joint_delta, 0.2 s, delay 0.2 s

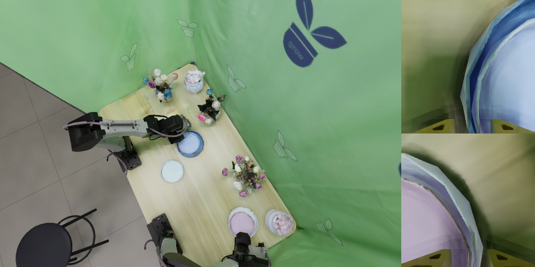R joints -37 102 58 -32 -16 -3, 308 -404 24, 36 8 -93, -48 -83 -26, 21. L joints -10 79 32 -19 4 -17, 275 173 21, 40 -13 -91, 7 -98 17, 21. Camera 251 -92 1035, 11 21 -97, 88 -47 0

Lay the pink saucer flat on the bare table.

R588416531410583505493 L484396564329547556508
